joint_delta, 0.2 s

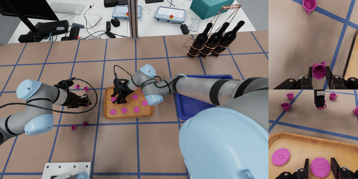R joints 110 -51 104 -149 -44 -85, 467 146 18, -20 70 -68, 96 28 0, 43. L joints -71 -93 -136 -39 73 0, 430 297 54, 10 -28 -96, 30 -91 29, 28. Camera 225 -13 697, 41 3 -91, -2 -100 -5

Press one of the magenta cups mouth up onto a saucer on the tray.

R500500500500500500501 L346451562527509360490
